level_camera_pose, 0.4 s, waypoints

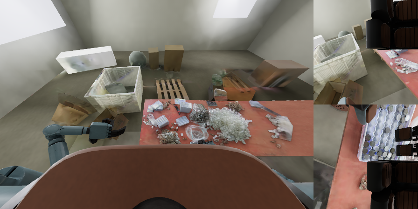R 406 884 207, 12 99 1, -24 4 -97, 52, tips -74 -70 111, -83 -131 118, -62 -146 116, -14 -82 62, 6 -92 53. L -364 611 298, -32 48 82, 95 11 31, 147, tips -81 47 121, -118 210 87, -92 222 82, -12 82 61, 8 92 53. Base. Camera 929, -1 77 64, 100 1 0
R601721302512599501476504403052t500500500i500500500m500500500r500500500l500500500 L409653324468548582595511531147t500500500i500500500m500500500r500500500l500500500 B500500500

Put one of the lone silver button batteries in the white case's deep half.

R601722303511599507479509403045t500498498i503507498m503507499
